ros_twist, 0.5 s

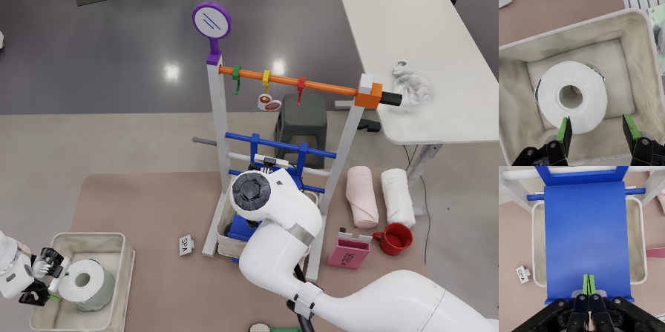R 451 -49 344, 37 -10 -92, -25 -97 1, 0. L 302 502 196, -4 -24 -97, -99 15 0, 65. Camera 3 -10 1233, 55 0 -84, -1 -100 0

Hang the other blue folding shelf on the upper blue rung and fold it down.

right_twist: {linear: {x: -0.035, y: 0.010, z: -0.098}, angular: {x: 0.02, y: 0.08, z: -0.01}}
right_gripper: {position: 0.000}
left_twist: {linear: {x: 0.000, y: 0.000, z: 0.000}, angular: {x: 0.00, y: 0.00, z: 0.00}}
left_gripper: {position: 0.064}
